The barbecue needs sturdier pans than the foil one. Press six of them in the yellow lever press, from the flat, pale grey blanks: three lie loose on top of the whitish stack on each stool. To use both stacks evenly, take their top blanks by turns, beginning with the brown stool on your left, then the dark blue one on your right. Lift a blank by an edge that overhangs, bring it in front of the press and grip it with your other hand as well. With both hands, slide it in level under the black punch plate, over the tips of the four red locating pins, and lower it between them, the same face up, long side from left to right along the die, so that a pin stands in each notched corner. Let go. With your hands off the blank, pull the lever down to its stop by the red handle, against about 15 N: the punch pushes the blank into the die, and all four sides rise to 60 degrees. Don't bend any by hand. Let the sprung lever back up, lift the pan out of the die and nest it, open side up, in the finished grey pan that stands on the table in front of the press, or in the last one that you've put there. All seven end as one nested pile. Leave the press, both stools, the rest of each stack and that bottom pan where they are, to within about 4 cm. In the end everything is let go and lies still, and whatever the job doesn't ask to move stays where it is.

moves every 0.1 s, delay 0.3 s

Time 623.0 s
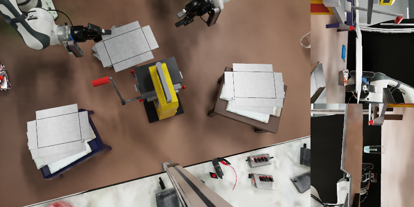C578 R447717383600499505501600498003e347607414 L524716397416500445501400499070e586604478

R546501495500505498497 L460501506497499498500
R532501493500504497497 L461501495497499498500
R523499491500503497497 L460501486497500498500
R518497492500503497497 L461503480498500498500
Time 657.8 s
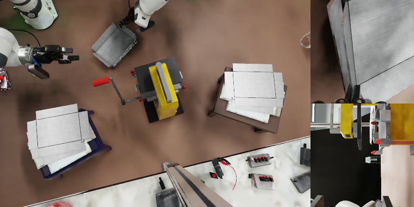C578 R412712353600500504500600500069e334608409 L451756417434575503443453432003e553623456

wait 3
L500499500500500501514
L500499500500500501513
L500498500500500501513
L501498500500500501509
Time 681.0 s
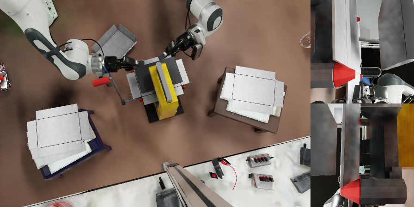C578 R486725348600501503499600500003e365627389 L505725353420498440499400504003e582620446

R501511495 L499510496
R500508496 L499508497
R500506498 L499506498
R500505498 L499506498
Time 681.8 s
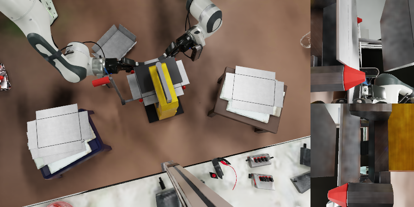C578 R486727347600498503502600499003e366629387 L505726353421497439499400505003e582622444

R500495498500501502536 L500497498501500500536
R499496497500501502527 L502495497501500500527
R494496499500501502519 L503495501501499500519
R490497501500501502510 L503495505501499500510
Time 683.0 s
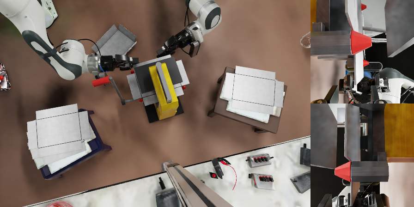C578 R479726350600499503501600502052e362625390 L503728361418502443496400502042e582619448

R430432478527504513500 L551465500519518471481
R433433477527504513500 L548472492520518471482
R447435471522504512500 L543483480523517473485
R459437466518505510500 L539492470525517474494
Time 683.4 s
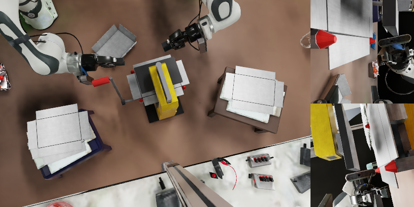C578 R463708343600504504495597524051e351614401 L511720367410529467471404493041e584610462

R478441458512505508500 L535498462527517476500
R492443451508504506500 L533503457529517477500
R501458448505504505500 L530507455527515479500
R505472446504503504500 L528509454525514481500
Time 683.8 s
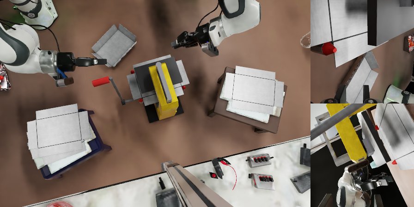C578 R450688334599511505488590542051e342607414 L521714365418558496444419484024e586609465

R506493449503503504500 L522507460520510485500
R506509451503503503500 L518505466515507488500
R504516459503503503500 L513502475509503491500
R501515466503504502500 L510498482505500494500
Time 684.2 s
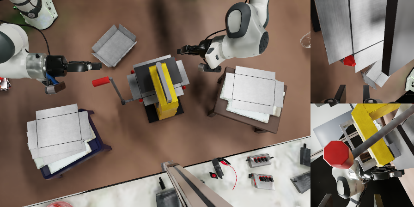C578 R451674323599513505486588545051e342607414 L528715357433569527426437478024e586619448

R498509475503504502500 L509494488502499495500
R496503482502504502500 L510492492501498496500
R494499486501503503500 L510491494501498496500
R494498489501503503500 L511492495500498496500
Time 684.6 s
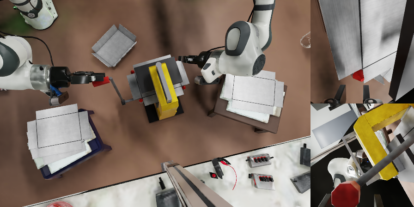C578 R454677314599513506486587546051e344610406 L530718351439570538421443477024e586629437

R493498490501503503500 L509494496500498497500
R493499490502504503500 L506496498
R493499492502503502500 L502498500
R495499496 L501498502
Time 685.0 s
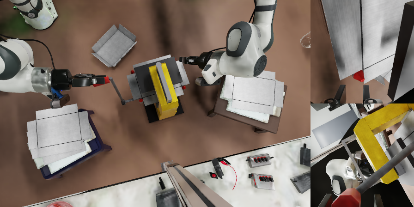C578 R454678312599514506485588546051e345611404 L531717350440571538420445476024e586629436

R497499499 L500499502
L500499502
R500499502 L500499502
R501498503 L500499502
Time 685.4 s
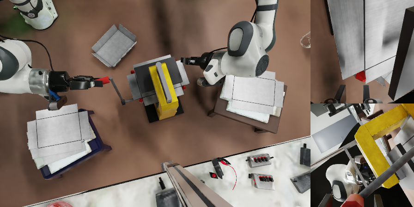C578 R453678310599515503485587548051e344611404 L532716349441572537419447475024e586629436

R501498503 L500499502
R501499503 L500499502
R500500502 L500499502
L500500502
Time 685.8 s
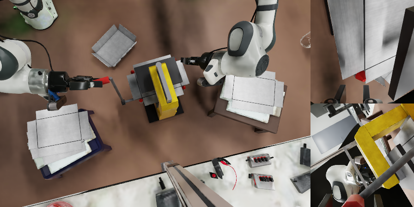C578 R452678310599515503485586548051e344611404 L532716349441572537419447475024e586629436

R499501501 L500501502
R498501501
R499501501
R499501501
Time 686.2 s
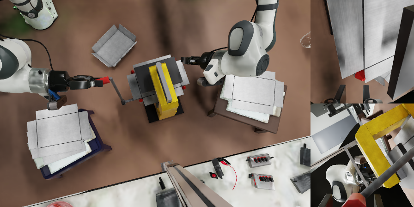C578 R453677310599515503485587548051e344610404 L532716349441572537419446475024e586629437

hold
hold
hold
hold
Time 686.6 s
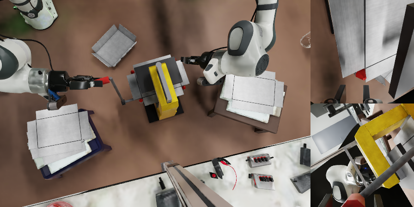C578 R453677310599516503485586548051e344610404 L532716350441572537419447475024e586629437

hold
R500500501
R500500501500500500460
R500500501500500500460
R500500500499500500460
R500500500499500500461
R500501500500500500470
R500500499500500500474
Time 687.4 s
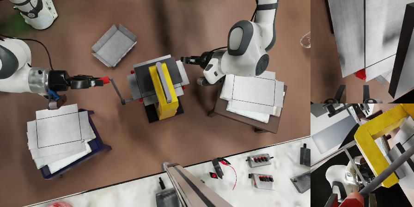C578 R452678310599516503485586548039e344610405 L532716350441572537419447475024e586629437

R499501504500500500474
R497503509500500500474
R493507524
R489512537
R485520551
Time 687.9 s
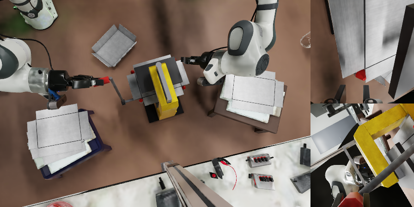C578 R452678311599516503485586548025e344610405 L532716349441572537419447475024e586629437

R482527560
R481535564
R480542565
R482548561
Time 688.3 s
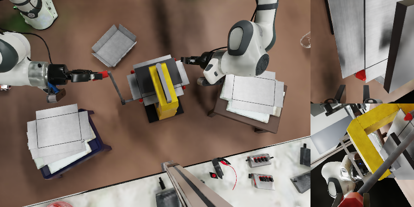C578 R450680319599516503484586549025e343608410 L532716349441572537419447475024e586629437

R483552557
R485554548
R488554541
R487562541
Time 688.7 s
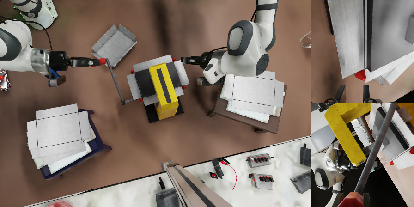C578 R445688334599516503484586549025e340605419 L532716349441572537419447475024e586629437

R487571543
R488575539
R489578535
R491578530502499502490
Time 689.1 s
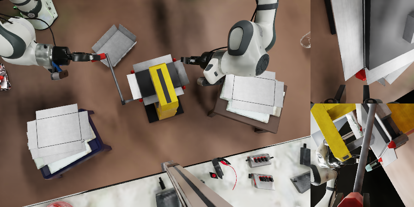C578 R442699344599514502487587547025e340605420 L532716349441572537419446475024e586629437

R492576524502499502490
R494573519502499503490
R495570514502500503490
R497567510
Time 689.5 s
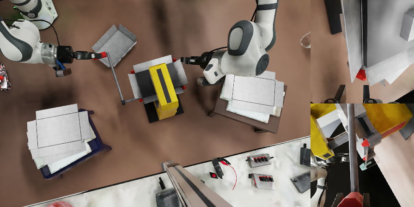C578 R440711351599513502487588547025e342607414 L532716349441572537419446475024e586629437

R498565507
R499562504
R499558501
R500551500
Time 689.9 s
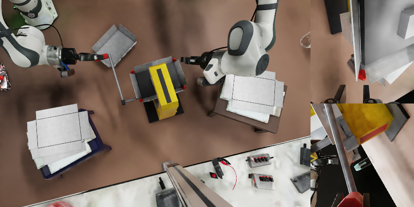C578 R439724355599514502487587548025e344610405 L532716349441572537419446475024e586629437

R500547499
R500547499501500504490
R500547499502500505490
R500547499502500505490
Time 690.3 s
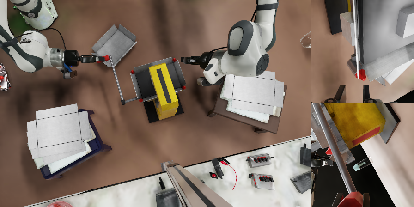C578 R439729356599512502488587547025e346613399 L532716349441572537419446475024e586629437

R500547499502500506490
R500547499502500506490
R500547499502500506490
R500547499502500506490
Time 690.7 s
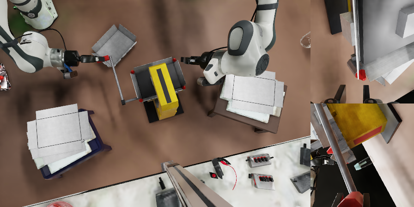C578 R439729356599510502490588546025e346613399 L532716349441572537419446475024e586629437

R500547499502500506490
R500540499502500506490
R500533499502500506490
R500514498502500506490
R500495497502500506490
R502471492502500506490
R503447487502500505490
R506429478501500504490
R508420470499501503490
R511421460499502503490
R513426454499502503490
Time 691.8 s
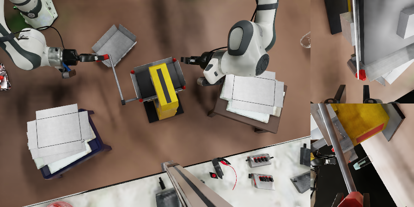C578 R439723355599513504487587548025e344610405 L532716349441572537419446475024e586629437

R515436448
R517443444
R518452438
R520456433
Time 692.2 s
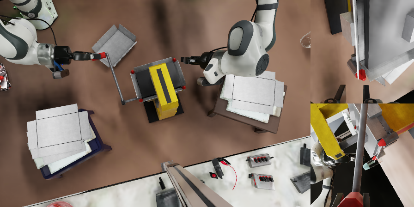C578 R442699344599514502486587547025e341605419 L532716349441572537419446475024e586629437

R520463432 L498503499
R521469432 L495506499
R517478444501498499490 L490514497
R514485455501498498490 L486521495
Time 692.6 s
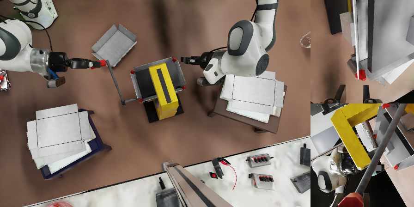C578 R447685328599517501485587547025e341606418 L532716349441572537419446475024e586629437

R509491470501498499521 L484526494
R506494480501498499521 L483528494
R504496487502498499521 L486523494
R503499492502498499513 L489517494
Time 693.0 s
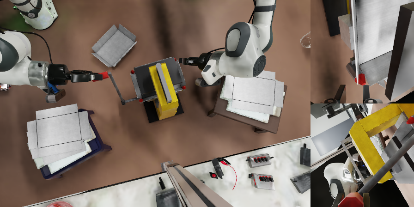C578 R451679315599517501485587547025e343608409 L530719349441572537420446475024e586630436

R503501493502498499505 L493509494500501500490
R503501493 L495503494499501500490
R503501494 L496501493499501500493
R503500496 L498501494
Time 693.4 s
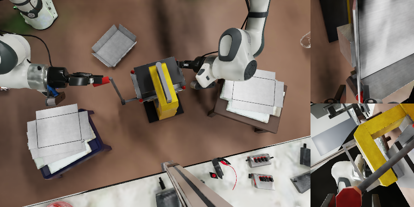C578 R452677312599517501485587547046e343609407 L527726349441571537419447474023e585633434

R503500498 L498501494
R503500500 L498502494
R502499502 L498502495
R500499502 L499502497
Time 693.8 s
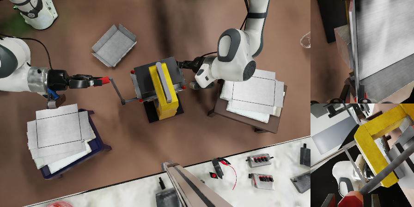C578 R452678310599516503485586548045e344610405 L526726349441571537420446475014e585633433

R499499502 L499501498
R498499501
R498499501
R499499501 L498499501
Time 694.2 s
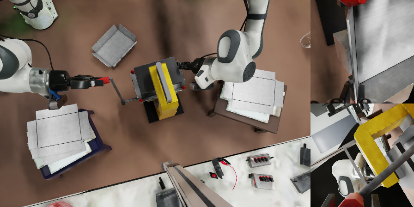C578 R453678310599515503485586548045e344610404 L526727347441572537419446475014e584634433

R499499502 L498499501
R499499502 L498499501
R499499502 L498499501
R499499502 L498499501
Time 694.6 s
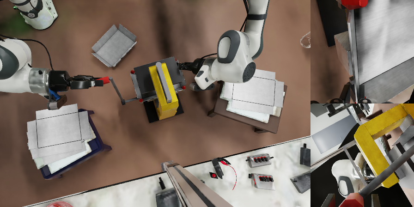C578 R453678310599515503485586548045e344610404 L527727347441572537419446476014e584634432

R499499502 L498499501
L498500501
L498499501
R499501502 L498500501
R499502501 L498500501
L498499501
L498499501
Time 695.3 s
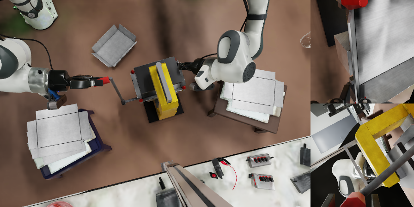C578 R453677310599515503485587548045e344610405 L527727347441572537419446476014e584634432

L498500501
L498499501
L498499501
R497497503 L498499501501500500486
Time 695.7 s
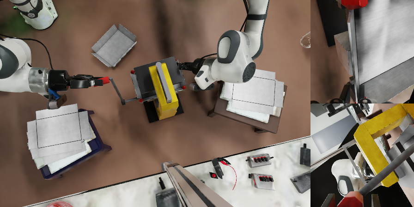C578 R452678311599516503485586548045e344610405 L527727347441572537419446476014e584634432

R494495507 L498499501501500500486
R484491515499501500500 L498499501501500500489
R475488522 L500501502
R459496523495502499485 L500501502
R447505522492502497485 L500501502
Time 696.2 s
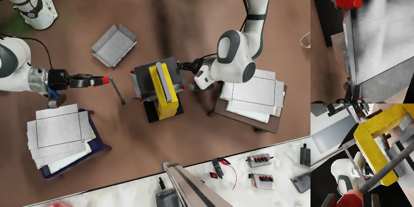C578 R452677312599516503485586548045e343609406 L526726347441572537419446476003e584634432

R434522515487503496488 L501496502
R428536509484504495500 L501491502501499500497
R425544504482505495500 L502480501504499502497
R426547501481505494500 L502470501507499504497
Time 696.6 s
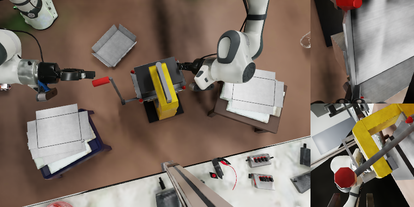C578 R441677317599516501485588545032e340607413 L526726347441572537419446476003e584635432

R428546499480505494500 L502465500508499505497
R429547496479505494500 L503464500509499506497
R430550495479504494500 L503472500507499506497
R430551493479504495500 L502480498505498505497
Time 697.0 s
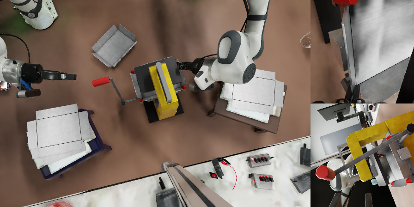C578 R418690318599512494490594532030e335606414 L526724347441570539419447474003e584635432

R434552488481503495500 L499484501504498505497
R438551483483503496500 L497484506504498505497
R449549472486502496500 L494479517506498506497
R458547461489500497500 L492475526508498506497
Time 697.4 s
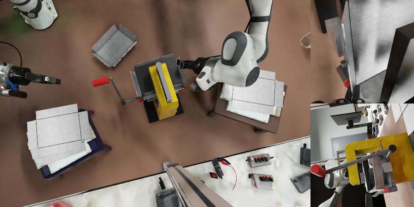C578 R399702319599507487495598517030e332608408 L527719348440568543420447472003e585637430

R469544454492499498500 L490472536509498507497
R476542452494498499500 L490471543510497507497
R483534460495497499500 L491470548509497506497
R488527468495497499500 L492470551508497505497
